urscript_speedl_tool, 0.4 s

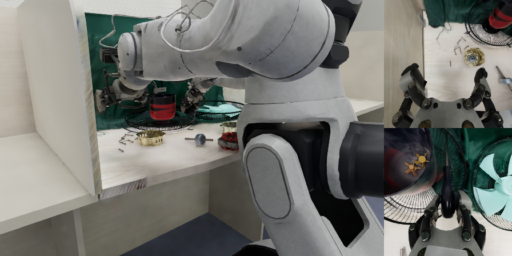R -22 228 1103, -36 73 58, 76 -13 64, 36. L -203 141 736, -44 58 69, 85 1 53, 119. Camera 298, 0 27 96, 100 -1 0

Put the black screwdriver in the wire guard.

speedl(in_tool([-0.024, -0.026, 0.050, -0.03, -0.10, 0.01]), a=5) # right
rq_move(150) # right
speedl(in_tool([0.000, 0.000, 0.000, 0.00, 0.00, 0.00]), a=5) # left
rq_move(0) # left
